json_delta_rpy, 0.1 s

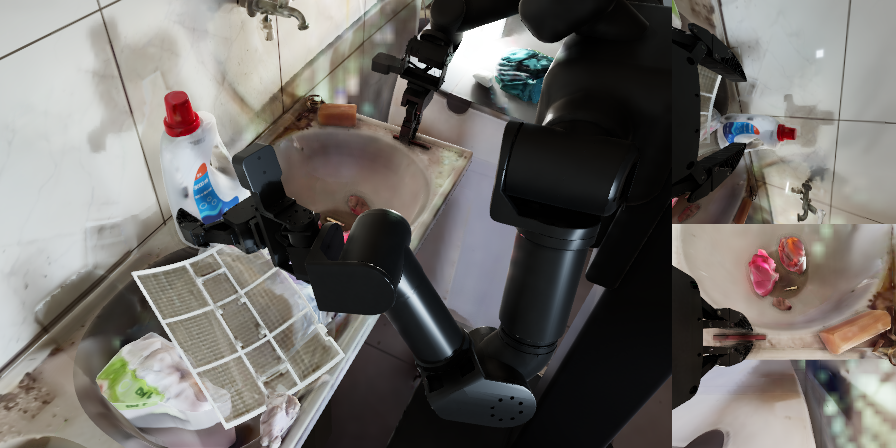R 392 -304 15, 10 0 -99, 1 -100 0, 21. L 480 325 284, 93 -27 -26, -27 -96 1, 105. Camera 1 770 868, 34 -60 -72, -87 -49 0

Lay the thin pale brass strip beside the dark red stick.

{"right": {"position": {"x": 1.4, "y": 8.1, "z": 17.8}, "rotation": {"roll": 0.1, "pitch": 0.0, "yaw": 0.1}}}
